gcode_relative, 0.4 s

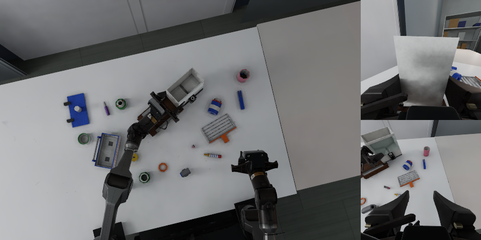R 239 -329 217, 64 -10 -76, -14 -99 1, 59. L 545 -113 97, 49 -87 2, -87 -49 1, 76. Camera 237 -64 1499, 15 -3 -99, -22 -98 0

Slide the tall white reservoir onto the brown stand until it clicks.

T1 G91 G1 X0.0 Y0.0 Z0.0 A0.0 B0.0 C0.0 S59.7
T2 G91 G1 X-6.0 Y5.0 Z-1.4 A0.0 B0.0 C0.0 S34.8
